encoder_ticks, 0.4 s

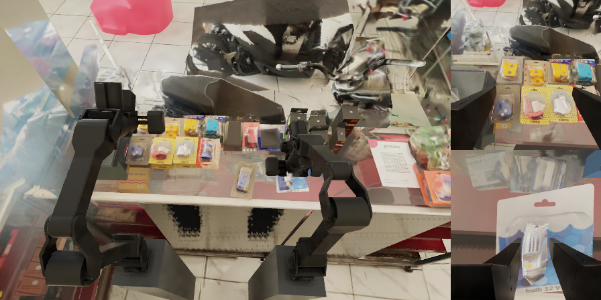R joints 3 97 59 -44 0 1, 312 -234 35, 13 1 -99, 4 -100 -1, 27. L joints 1 70 73 -45 1 0, 349 256 274, 74 1 -68, 2 -100 1, 86. Camera -124 -20 852, 54 2 -84, 5 -100 1
2083,3151,2716,1543,2047,2057,27,2062,2846,2881,1531,2054,2047,86

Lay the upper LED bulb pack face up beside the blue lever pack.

2077,3147,2698,1560,2050,2048,23,2062,2846,2881,1531,2054,2047,86
